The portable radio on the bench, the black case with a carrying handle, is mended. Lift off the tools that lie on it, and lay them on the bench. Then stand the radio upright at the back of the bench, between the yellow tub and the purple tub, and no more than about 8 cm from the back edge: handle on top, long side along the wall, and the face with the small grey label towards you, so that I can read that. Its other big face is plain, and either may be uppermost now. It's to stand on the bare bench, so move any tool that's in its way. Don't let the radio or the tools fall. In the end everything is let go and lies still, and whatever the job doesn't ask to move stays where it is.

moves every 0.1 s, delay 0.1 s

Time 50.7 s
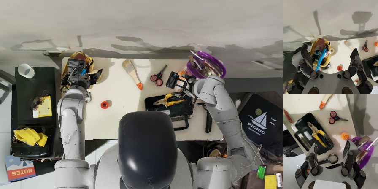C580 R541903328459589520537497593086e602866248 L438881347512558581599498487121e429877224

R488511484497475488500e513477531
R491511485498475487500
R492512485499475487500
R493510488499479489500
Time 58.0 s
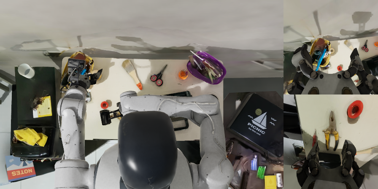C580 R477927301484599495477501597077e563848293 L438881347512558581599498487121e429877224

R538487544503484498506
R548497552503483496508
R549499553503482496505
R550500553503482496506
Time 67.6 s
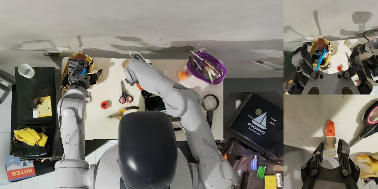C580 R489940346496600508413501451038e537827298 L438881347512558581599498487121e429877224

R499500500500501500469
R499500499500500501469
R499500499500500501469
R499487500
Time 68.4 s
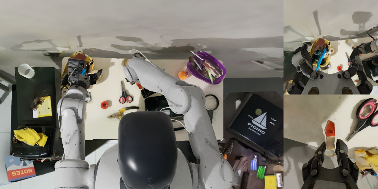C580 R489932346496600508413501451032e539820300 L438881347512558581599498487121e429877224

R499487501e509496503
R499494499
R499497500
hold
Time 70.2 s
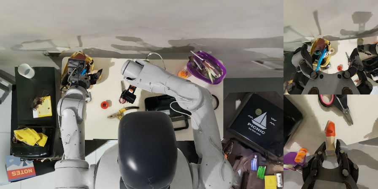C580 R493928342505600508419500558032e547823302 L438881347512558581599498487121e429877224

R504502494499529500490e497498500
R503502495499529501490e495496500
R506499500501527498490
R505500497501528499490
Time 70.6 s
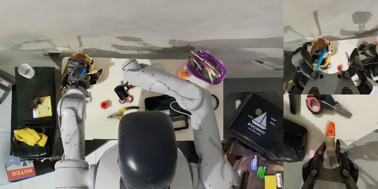C580 R495928340508600504450500587032e547824301 L438881347512558581599498487121e429877224

R503501495500528500490
R504501494499528500490
R504508496500524500490
R503515497500520500490
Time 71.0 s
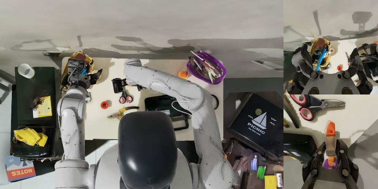C580 R496928339508600502484499599032e548826301 L438881347512558581599498487121e429877224

R503524496499511500490
R501528497499503500490e492525491
R500523497e492522492
R498517495
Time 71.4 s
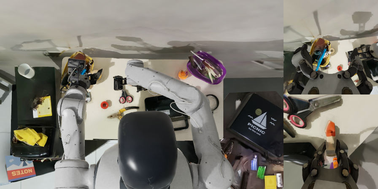C580 R497937339509600501497499600032e547832299 L438881347512558581599498487121e429877224

R498508498499501500520
R499503498500500500520
R500500499500500500517
hold
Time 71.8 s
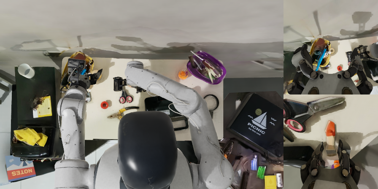C580 R497940338508600500498500600048e545835298 L438881347512558581599498487121e429877224

hold
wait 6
R500481500
R500461500
R504452494
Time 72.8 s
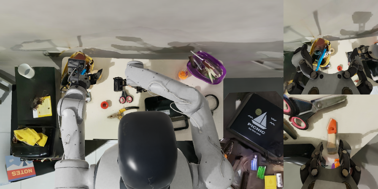C580 R497935337509600499498501600050e548832299 L438881347512558581599498487121e429877224

R510454485502499501500
R524473466503497502495
R533490451503496503495e561490499
R540500440502496503492e562499492
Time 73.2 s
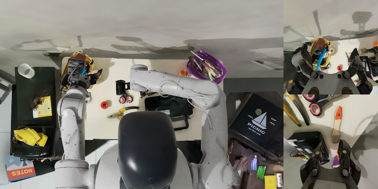C580 R503921329507600504497496600048e564821302 L438881347512558581599498487121e429877224

R539501437502497503495
R540502438502497503493
R540502438502496503495
R539502439502497503492
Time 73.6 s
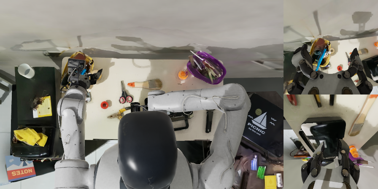C580 R520922302502599510492490599039e587821297 L438881347512558581599498487121e429877224

R538502438502497503494e544508475
R531502450501497502495e536509477
R524503458499499501500
R515501474
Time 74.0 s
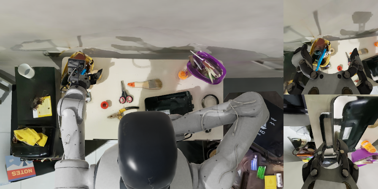C580 R532922285499599514489486598033e600822290 L438881347512558581599498487121e429877224

R511501480499499501500
R505501491
R502501496
hold
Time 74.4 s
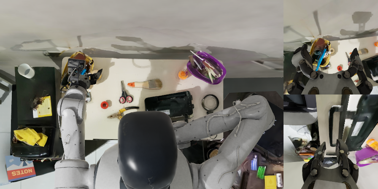C580 R535922279498599513488486598032e604823287 L438881347512558581599498487121e429877224

hold
R499517501
R499535504
R501539502
R501534501
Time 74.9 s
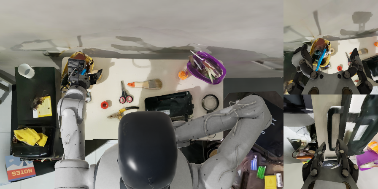C580 R535931281497599514488486598032e602826288 L438881347512558581599498487121e429877224

R500524500
R500517500
R499508499500499500495
R499503498500499500495e501506497
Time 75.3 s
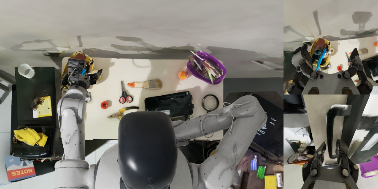C580 R536939282498599514488486598031e599831288 L438881347512558581599498487121e429877224

R499501498500499500490e502504497
R499500499500500500490
R499500500500500500490
R499500499500500500490
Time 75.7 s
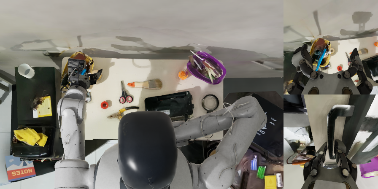C580 R535940281498599514487486598018e599832288 L438881347512558581599498487121e429877224

R499500499500500500491
R499500498499500500493
R499500498499500500493
R499500498500500500495
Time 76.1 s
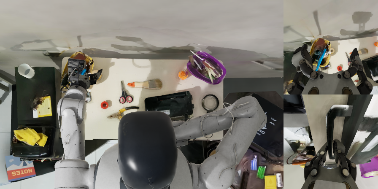C580 R535940282498599514488486598014e599832288 L438881347512558581599498487121e429877224

R499500498500500500505
R499499498
R499498498
R499485498
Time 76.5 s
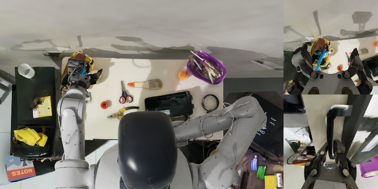C580 R536940282498599514488486598014e600831288 L438881347512558581599498487121e429877224

R499472499
R498464501499499501500
R497460503498499501500
R497462504497500500505
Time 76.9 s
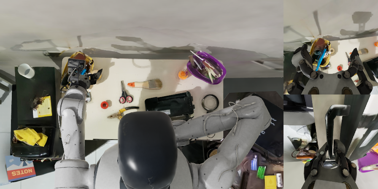C580 R536929280499599511487489599016e603826287 L438881347512558581599498487121e429877224

R497466505497500500500e510485495
R497475505498499501505e508490495
R497483502
R498491501
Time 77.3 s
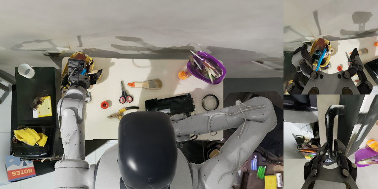C580 R536918281499600506487494599018e606821286 L438881347512558581599498487121e429877224

R498496500
R499499500
hold
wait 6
R497486510497500499500
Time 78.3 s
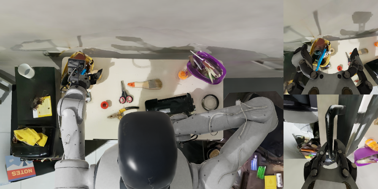C580 R536917281499600506487494599018e607819285 L438881347512558581599498487121e429877224

R496474520494500499500
R494471535498500500500
R493473541500500500500
R493478545
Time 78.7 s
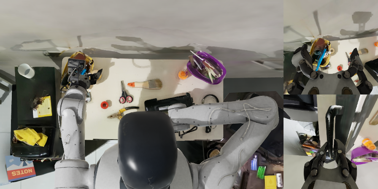C580 R534908287500600498485502599017e606814286 L438881347512558581599498487121e429877224

R492482549503500500500
R493489550
R494494549502500500500
R495499540
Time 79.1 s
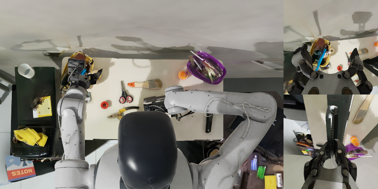C580 R531901305499600500483500599017e603810289 L438881347512558581599498487121e429877224

R496501534
R497502523500500499505e487495508
R498502516e490495506
R500502507
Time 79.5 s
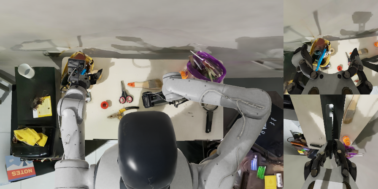C580 R529901317499600500483500598015e598809292 L438881347512558581599498487121e429877224

R501502503
hold
hold
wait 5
R501485500499501500490
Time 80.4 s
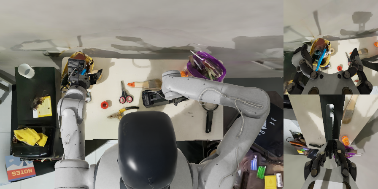C580 R529901318500600500483500598014e597807293 L438881347512558581599498487121e429877224

R501469500
R497467506501508500490
R493475511502516501490
R491488511501521500490
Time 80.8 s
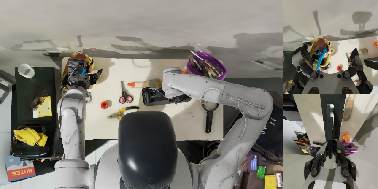C580 R529892318500600498492502600014e598804292 L438881347512558581599498487121e429877224

R489494512501524500490e488491506
R489497511501526500490e487492507
R490497511501526500490
R490498511500526500490
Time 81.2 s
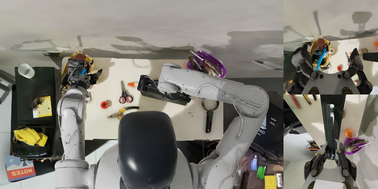C580 R525890322500600499529501596014e594802294 L438881347512558581599498487121e429877224

R489498510500525501490
R489498510500525501490
R488498510500526501490e489499505
R487498511500526501490e488499505
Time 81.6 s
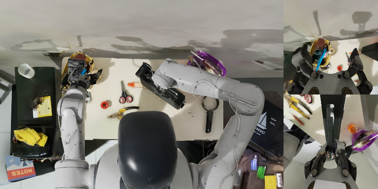C580 R522890326499600499563501577014e590803296 L438881347512558581599498487121e429877224

R489497511500526500490
R489498511500526501490
R487498510500525501490
R488498510500526501490
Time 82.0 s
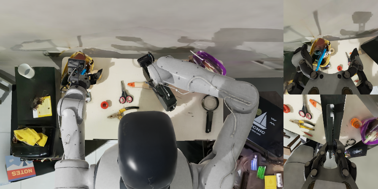C580 R518890330499600499588501547014e586804298 L438881347512558581599498487121e429877224

R487498510500526502490
R488498510500526502490
R488498510500526501490
R488497511501526501490
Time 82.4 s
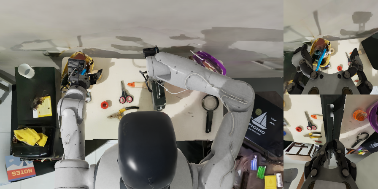C580 R514891333497600499599503511014e582806300 L438881347512558581599498487121e429877224

R492495515502529498490e461442499
R495495521503534497490e459450497
R494495521503536497490e461461496
R494495521503537497490e465472497
